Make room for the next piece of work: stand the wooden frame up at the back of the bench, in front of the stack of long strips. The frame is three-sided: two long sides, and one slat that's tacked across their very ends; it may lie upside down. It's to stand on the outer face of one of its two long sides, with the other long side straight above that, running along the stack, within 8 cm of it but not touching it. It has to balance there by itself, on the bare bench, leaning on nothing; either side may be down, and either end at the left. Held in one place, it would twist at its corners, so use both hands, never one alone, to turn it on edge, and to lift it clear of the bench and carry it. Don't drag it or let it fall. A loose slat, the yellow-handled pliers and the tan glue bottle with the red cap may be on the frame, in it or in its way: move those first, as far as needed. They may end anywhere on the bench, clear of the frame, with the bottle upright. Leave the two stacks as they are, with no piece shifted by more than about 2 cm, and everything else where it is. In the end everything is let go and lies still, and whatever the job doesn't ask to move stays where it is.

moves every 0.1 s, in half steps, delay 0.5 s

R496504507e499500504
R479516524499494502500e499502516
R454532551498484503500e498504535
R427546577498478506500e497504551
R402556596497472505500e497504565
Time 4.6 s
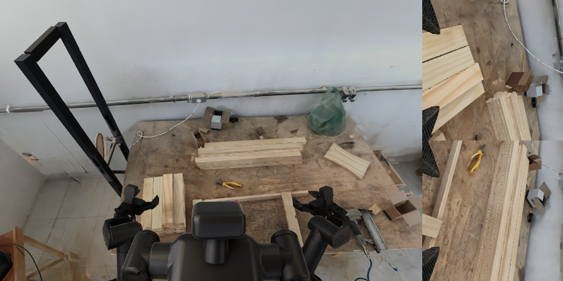C551 R612766376468559574593502538095e580756273 L420766379523559577595501470095e424754258

R377562605496466502500e495500576
R359564608497460498500e494496585
R341568601494454494500e492492591
R335570589493452488500e493486594
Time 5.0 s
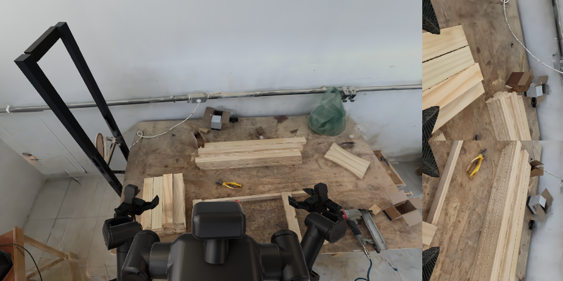C551 R606771383463560571590504544095e579756277 L420766379523559577595501470095e424754258

R338568574494452484500e492480591
R350570556494452479500e492476588
R369570538495454475500e491472583
R395568524497458472500e491470575
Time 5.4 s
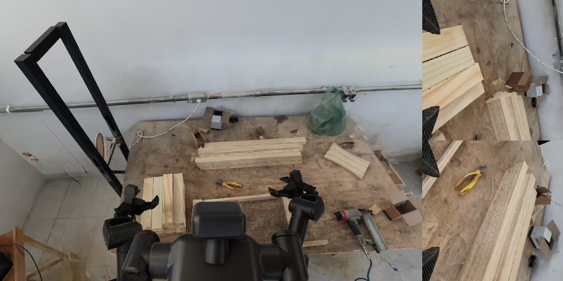C551 R581785403447562557576506565095e578756291 L420766379523559577595501470095e424754258

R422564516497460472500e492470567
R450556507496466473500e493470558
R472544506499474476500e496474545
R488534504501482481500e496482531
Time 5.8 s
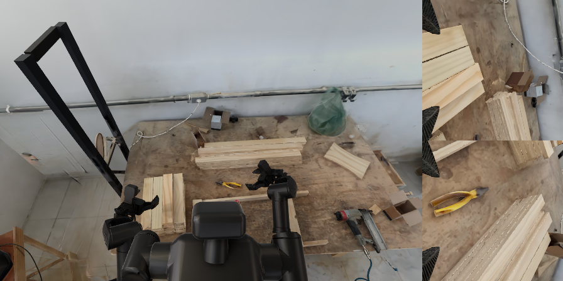C551 R550800415439571535551502586095e576752308 L420766379523559577595501470095e424754258

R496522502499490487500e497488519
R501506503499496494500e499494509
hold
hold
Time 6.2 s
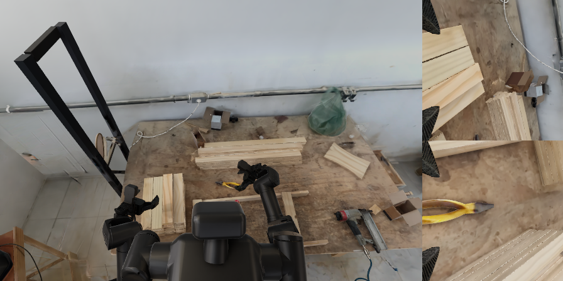C551 R535813417447583518527496596095e574747320 L420766379523559577595501470095e424754258

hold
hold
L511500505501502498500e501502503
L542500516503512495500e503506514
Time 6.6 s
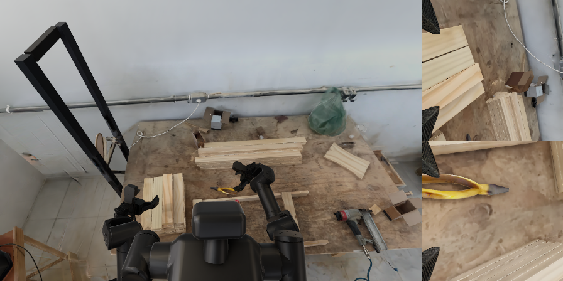C551 R534817417452587514520495598095e574745324 L420766379523559577595501470095e424754258

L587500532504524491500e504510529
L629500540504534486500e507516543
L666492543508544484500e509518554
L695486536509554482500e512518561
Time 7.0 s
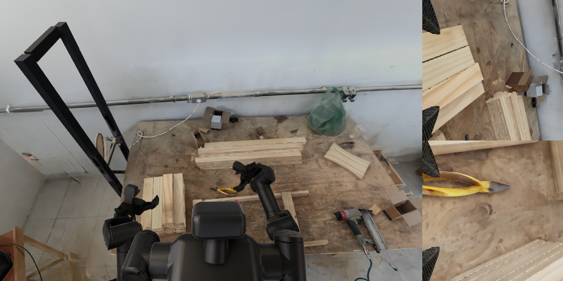C551 R534817418452587514520495598095e574745324 L421766379524559577595501470095e424754259

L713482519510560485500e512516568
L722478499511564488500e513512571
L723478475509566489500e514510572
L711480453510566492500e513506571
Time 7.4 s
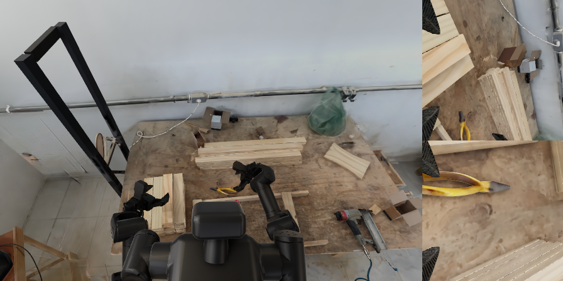C551 R534817418452587514520495598095e574745324 L440765385542554573588495453095e425756265

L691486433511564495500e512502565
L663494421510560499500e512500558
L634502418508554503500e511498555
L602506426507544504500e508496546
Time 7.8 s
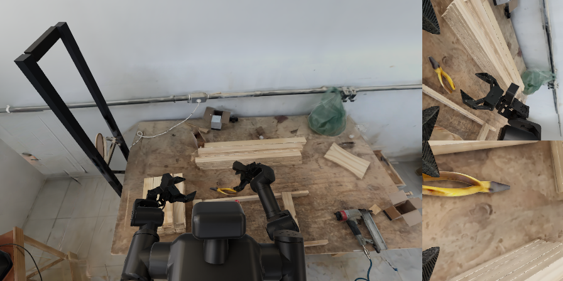C551 R534817418452587514520495598095e574745324 L483762387574543551560492420095e428759277

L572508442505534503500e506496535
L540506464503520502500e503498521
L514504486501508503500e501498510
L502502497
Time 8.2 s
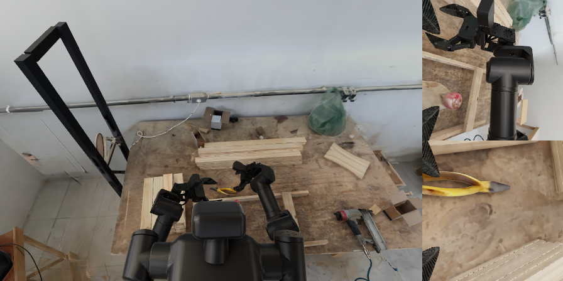C551 R534817418452587514520495598095e574745324 L520760373591539517520497402095e430759289

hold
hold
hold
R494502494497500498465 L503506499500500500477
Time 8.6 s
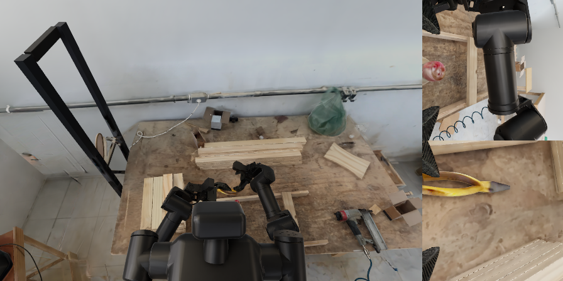C551 R534817418452587514520495598095e574745324 L533761363592540500500500400095e432759295

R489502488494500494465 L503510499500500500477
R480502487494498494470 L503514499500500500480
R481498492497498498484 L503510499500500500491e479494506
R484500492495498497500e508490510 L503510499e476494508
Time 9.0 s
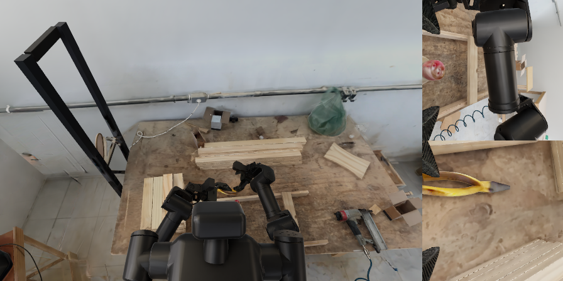C551 R534817418452587514520495598095e574745324 L533761363591540499499500400095e432759296

R483500489494498494500e508488513 L500512500
R488500489494498491500 L503512499
R484500487493498493500 L503512499
R482500488494498494500 L503514499
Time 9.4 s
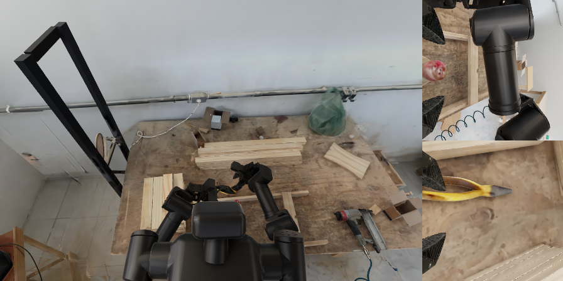C551 R533818415455589511520498598062e573745325 L533762363592540499499500400073e431759296

R481500489495498497500 L504512498e482496505
R482504491495498497500e498490513 L502512497e479494506
R482508491493498496500e499488516 L500512500
R489510491494498494500 L503510499
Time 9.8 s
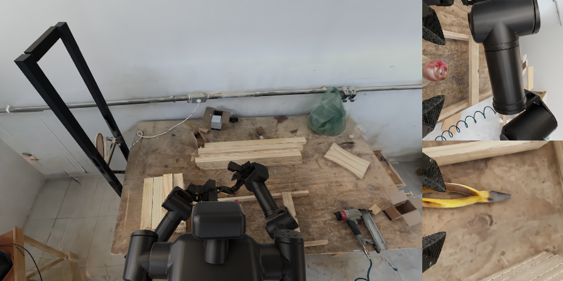C551 R531818413459591506519502598060e573743327 L534764363591541499499500400072e429758296

R488508492494500494500 L503508499
R483510489496500495500 L503508499
R482508491497498498500 L502508501
R487508491497498498500e498490513 L503508499e487496506
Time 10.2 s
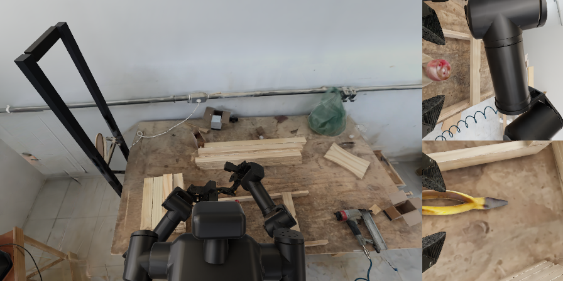C551 R527819411462593502518506598060e572742328 L534766362591541499499500400072e427757297

R488506492495500497500e502486516 L503508499e487494506
R497504498 L500506500
R497504501 L500504500
R496508499 L500504500
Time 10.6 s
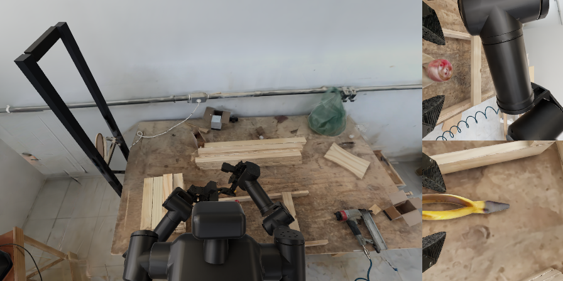C551 R526821409466594498518508598060e570741330 L535767363591541499499500400072e426757297

R494510498 L500506500
R492510497 L500506500
R492510497 L500506500
R492510497e503490509 L501506498
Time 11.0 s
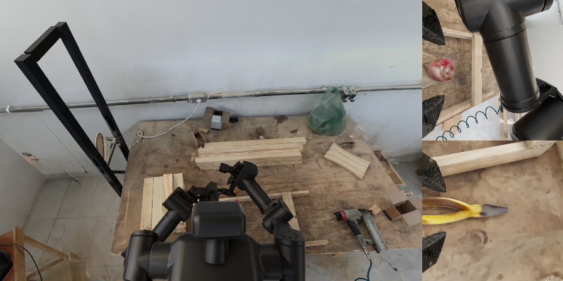C551 R525822408468595496518510598060e570740332 L535769362591541499499500400072e425757297

R492510497e505490511 L501506498e489496505
R502510501 L501506498e487496506
R500510500 L500506500
R495508497
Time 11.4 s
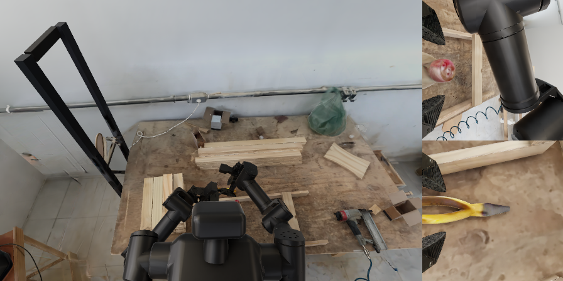C551 R525824408468595496519510598060e569739332 L535769363591540499499500400072e425757298

R492504497
R494502498
R494502498
R494500498
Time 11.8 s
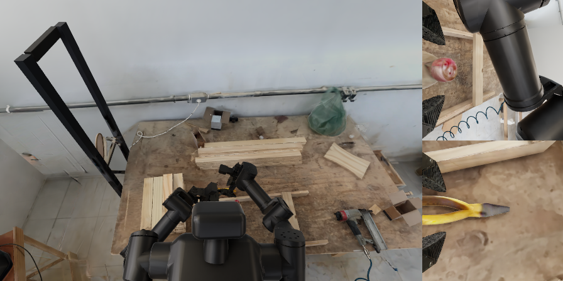C551 R524826408468595496519510598060e570738333 L535770362591541499499500400072e424756298

R493500500
R496500499
hold
hold
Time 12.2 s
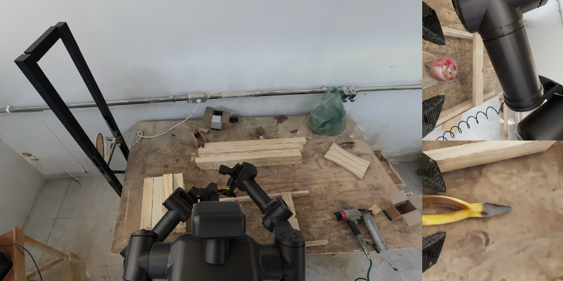C551 R524827408468595496519510598060e569739333 L536771362591541499499500400072e424756298

hold
R500500500498498499460 L500500500500500500460
R500500500498498499460 L500500500500500500460
R500500500500500500460 L500500500500500500460
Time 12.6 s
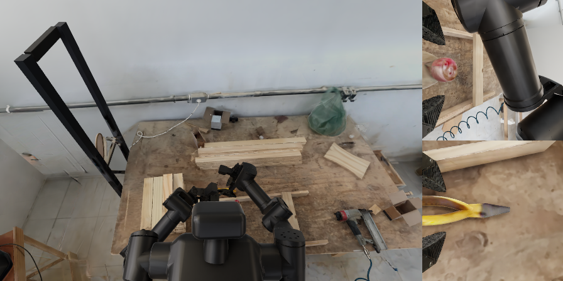C551 R523827407468595496518510598060e569738334 L536771362591541499499500400072e424756298

R500500500500500500460 L500500500500500500460
R500500500500500500460 L500500500500500500465
R502500501500500500460 L500500500500500500466
L500500500500500500466
L500500500500500500466
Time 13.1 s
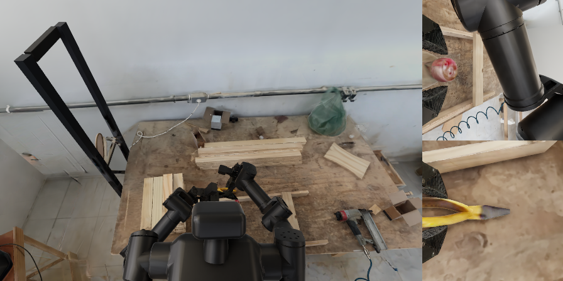C551 R523827407468595495518511598042e569738334 L536771362591541499499500400041e424756298

R502476501 L500482500
R502450501 L500462500
R515422496503496499490 L492432504
R531408487503492499490 L487406513504498498490
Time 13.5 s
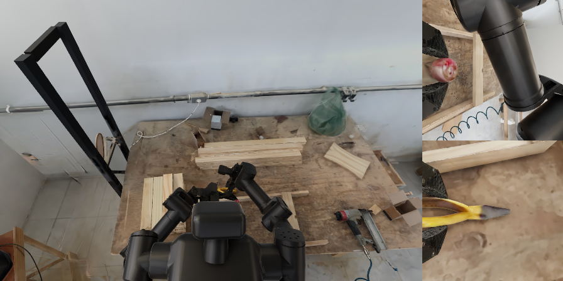C551 R523827407468595495518511598042e569738334 L536771362591541499499500400035e424756298

R558416471503486499490 L469404525505496496490
R573432459501482498490 L454410529505496496490
R583442452501482498490 L443424534504494498490
R581442451500482500490 L441428538504494498490
R555464467500488500490e569470479 L462452525
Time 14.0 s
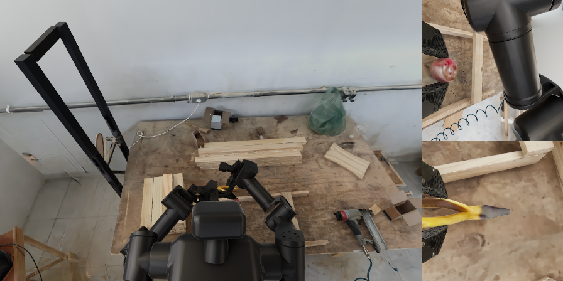C551 R525815406468594494516511598042e575738333 L534764362591542499500498400035e423756301

R529486488e540474493 L483474515
R513492494 L496486502
R508490498 L494486501
R507492497500498500490 L493486503
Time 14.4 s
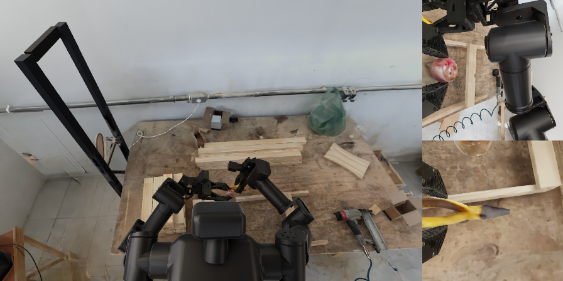C551 R538801398469594491504511599042e591735328 L524750368591541502503498400035e421753306

R506492494 L495486504
R505490496502498501490e517484499 L496486502
R507492497e519482501 L496486502
R511492498501496498490 L496486502
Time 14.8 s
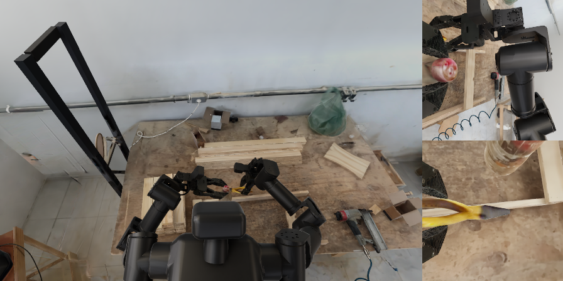C551 R544798394469595490500511599042e599731325 L521746370591541503504498400035e420752308

R508492498 L496484502
R505490496 L495484504
R506492494 L493486503
R504494498 L496488502
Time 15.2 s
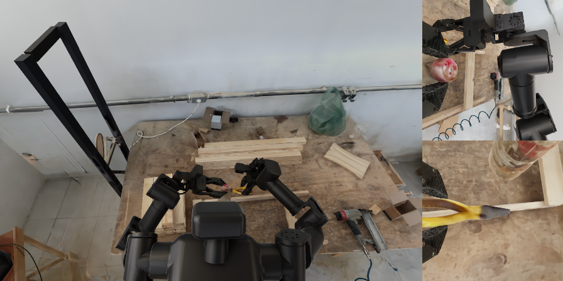C551 R545797393469594489499511599042e601730325 L519745371591541503504499400035e419752309

R501496498e509488504 L500490500
Re508488503 L501492498
R503496502 L501492498
R501496503 L501492498
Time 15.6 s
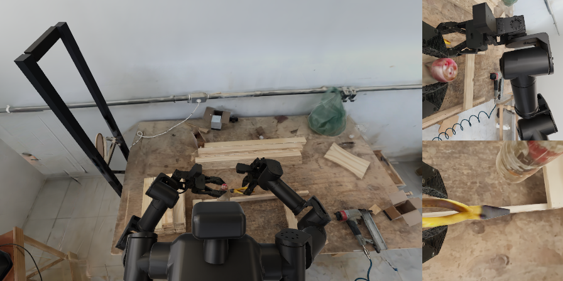C551 R546795393469595489498511599042e603728325 L518743371591541503504499400035e419751309

L500494500
L500496500
hold
hold
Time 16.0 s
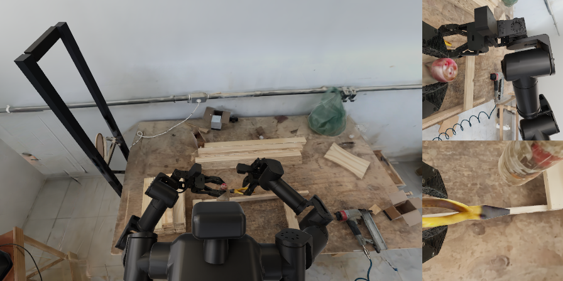C551 R547795392469595489498511599042e604726325 L518743372591541503504499400035e419751309

hold
hold
R506512492500498500490e506504492
R522538471500496500490e516512469
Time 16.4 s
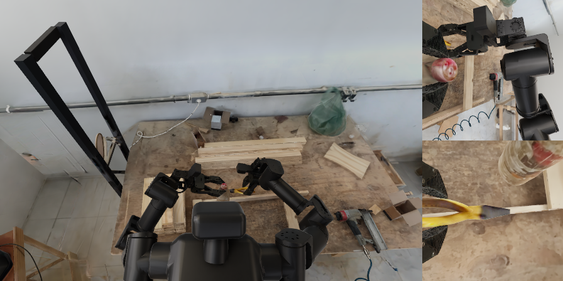C551 R547795392469595489498511599042e605726324 L518743371591541503504499400035e419751309

R544574441498494499490e528520440
R563600410498492499490e539524416
R573608387497490498490e544518402
R573602373495488497490e542508401
R563586376494488498490e538498410
R548564392496490499490e530492429
R533538428496494499490e519490453
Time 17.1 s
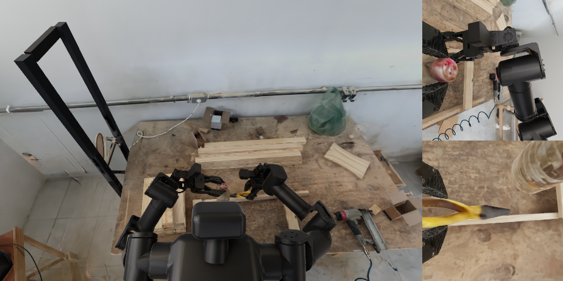C551 R552803386469595490493509599042e608728317 L518742371591541503504499400035e419751309

R516516465e509496479
R507506490
R504502498
R504502498
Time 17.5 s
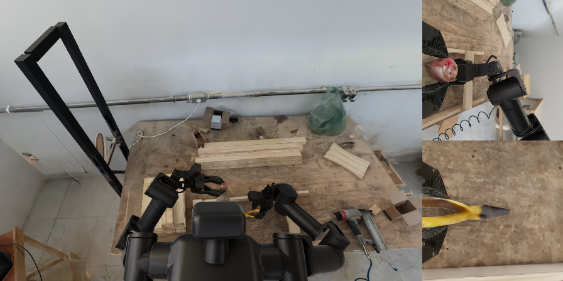C551 R564821365471595486485509598042e615730301 L518742371591541503504499400035e419751309

R504502498
R504504498
hold
hold
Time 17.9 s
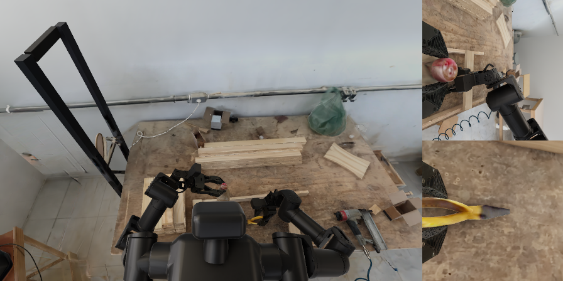C551 R566824359471594484483511598042e617729296 L518742371591541503504499400035e419751309

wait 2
L496504517500494500490e500500500
L480514563502482501490e496498502
L450532625502464501490e491494506
L412546679500448500490e486490510
L371558708499438502490e483486515
L332562720499432502490e481484518
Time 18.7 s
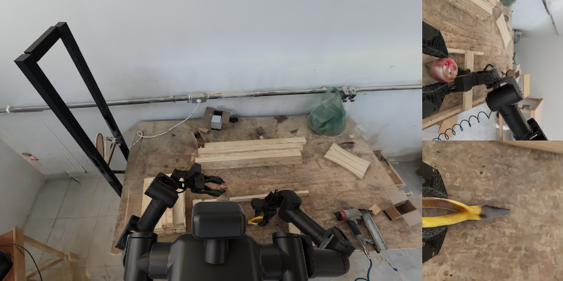C551 R567824358471594484483511598042e617729296 L518742372591541504504499400035e419751310

L300564710499428502490e481482518
L277564688497426501490e480482516
L275560650497430501490e481484514
L293550612500440500490e485486512
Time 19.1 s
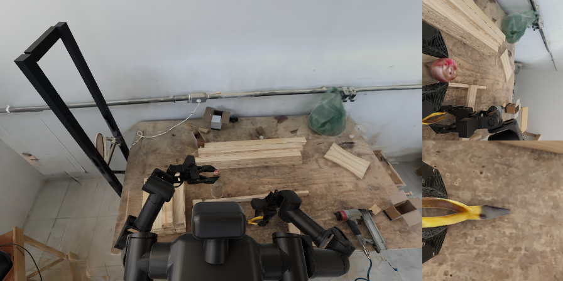C551 R567824358471595484483511598042e617729296 L506749399587540529532501405035e417750311

L333538574500454500490e487488508
L394526540497472501490e491492506
L456508516499490502490e497494505
L488496507
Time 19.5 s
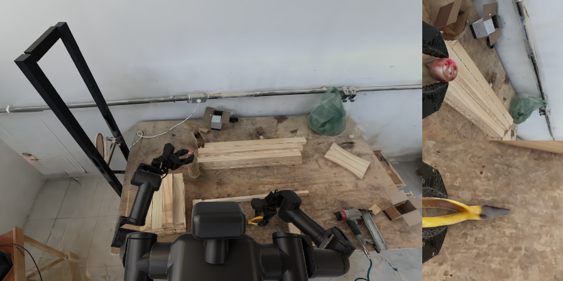C551 R567824358471595484483511598042e617729296 L467761439561540568574500433035e414747314

L493496503
L493496503
L493498503
L494498501
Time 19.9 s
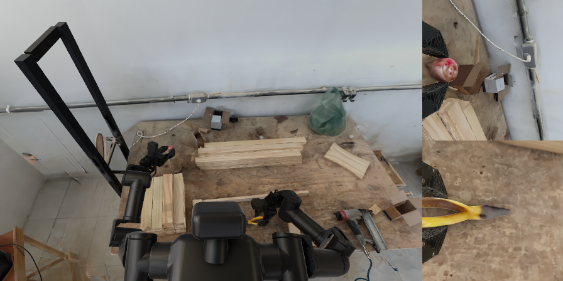C551 R567824358471595484483511598042e617729296 L439769452541541582590500456034e412745315

L497498501
hold
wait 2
R500502500 L500504500
R500504500 L500508500
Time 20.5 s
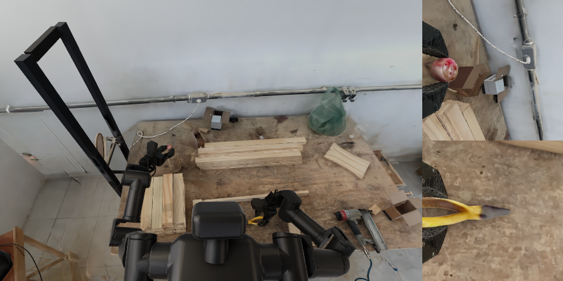C551 R567824358471595484483511598042e617729296 L438768453540541582590500456034e412745316

R498506499 L500510500
R496504499 L501512498
R497506498 L504514498
R498506499 L504516498
R498506499 L505518496
R498504499 L505518496
R498504499 L505518496
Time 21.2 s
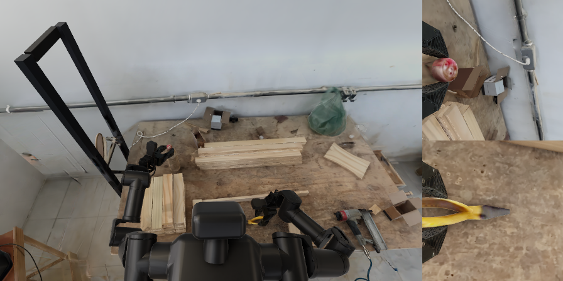C551 R567825359472595484483511598042e617729296 L437769453540541582590501456034e412745315

L505516496
L508516496
L508516496
L507514497
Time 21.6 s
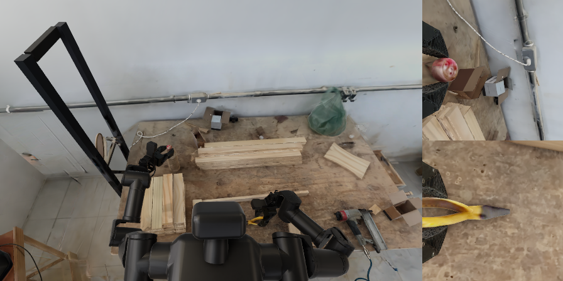C551 R567826358471595484483511598042e617729296 L437770453540541582590501456034e412745315

L505516496
L505518496
L505516496
L505520496
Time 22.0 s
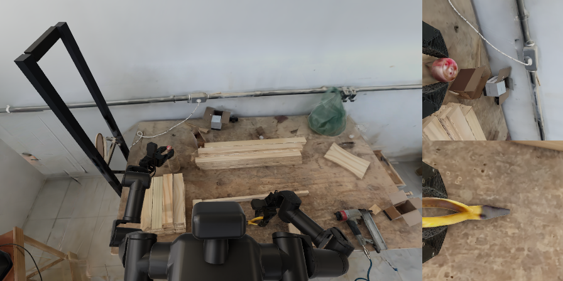C551 R567826358471595484483511598042e617729296 L437771453540541582590501456034e412745315

L506524494
L506522494
L506522494
L504520493
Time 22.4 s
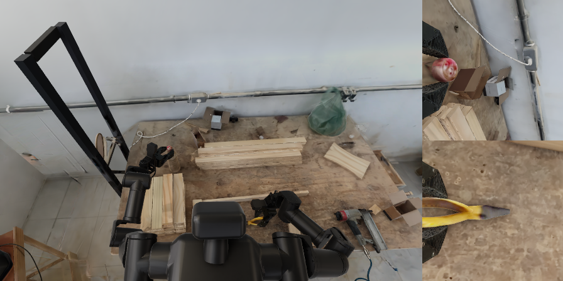C551 R567826358471594484483511598042e617729296 L437772454540540583590501456034e412746315

L506522492
L506522492
L504520493
L500500500500500500490
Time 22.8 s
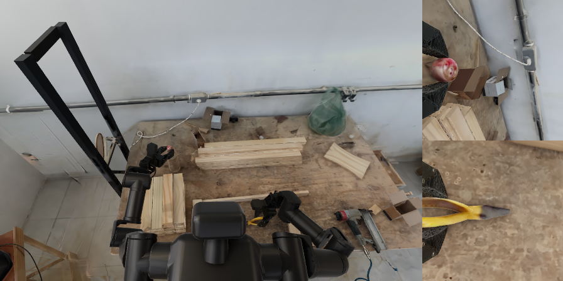C551 R567826358471594484483511598042e617729296 L437772454540539583590501456034e413746315

hold
hold
L501504498
R500500500500500500535 L501504498500500500527
R500500500500500500535 L501502498500500500527
R500500500500500500532 L501502498500500500524
R501500498500500500516 L500502500498500499511
R501500498500500500505
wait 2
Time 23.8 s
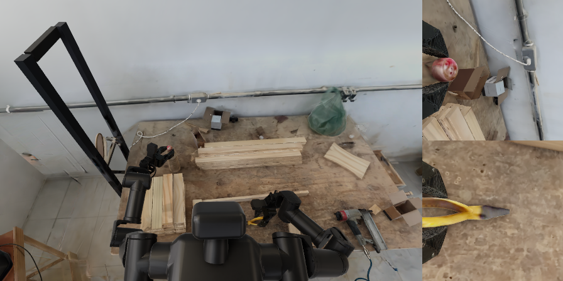C551 R567826358471595484483511598051e617729296 L437772454540539583590501456042e413746315

hold
R501480498 L495474489
R501460498 L490448479
R519442493500506500500 L503416471
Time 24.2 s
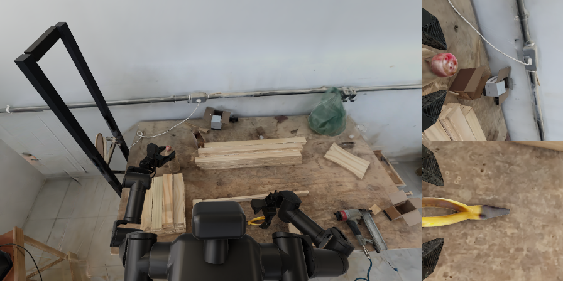C551 R567826358471595484483511598076e617729296 L437772454540540583590501456060e412746315

R536432486500510500500 L523406462501500503500
R547444483501510498500 L541418467
R543460483501508498500 L543438476502502504500
R526482486 L528470487
R513496492 L511482498
R501500496
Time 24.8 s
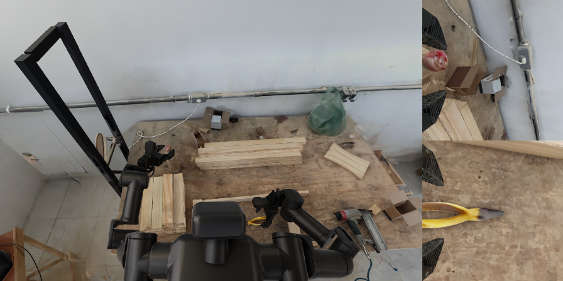C551 R568817358470594485485511598076e620725294 L439761449540540582590500456060e410745313

hold
hold
hold
R497500508501502498500e497506501
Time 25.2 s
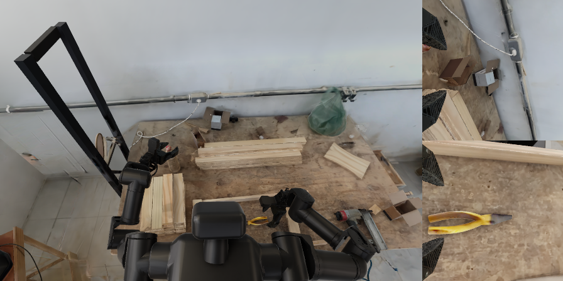C551 R575810355470595487490510599076e626716291 L445751445540541582589502455060e411745314

R489496531507510500500e488524497
R476490561515520503500e475548491
R473482583521534504500e461568483
R480474592524548507500e446582476
R501466592525562509500e433590467
R533466577520574513500e420592458
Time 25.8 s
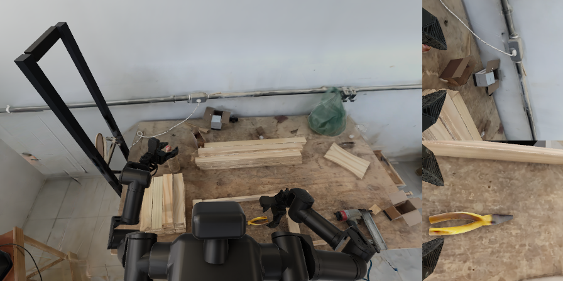C551 R575810357471595489492509599076e625718290 L445751445540541582589502455060e411745314

R572474548514588514500e408588451
R601488507509596516500e402578442
R615506461503598517500e398566437
R621522420498598518500e398552437
